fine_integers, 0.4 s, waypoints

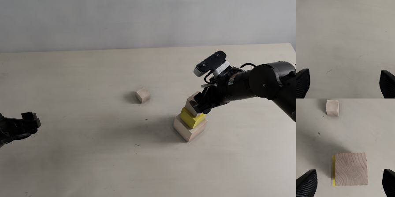R 318 -157 234, 40 30 -87, 60 -80 0, 79. L 261 356 218, 68 14 -71, 21 -98 0, 86. Camera 5 9 726, 53 -2 -85, -3 -100 0
31838,-15701,23351,-27351,-9201,-7308,7888,26143,35576,21781,-28242,-2996,-11518,8626

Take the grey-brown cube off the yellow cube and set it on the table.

31317,-16298,22786,-27303,-9239,-7362,7978,26154,35580,21790,-28240,-2980,-11504,8564
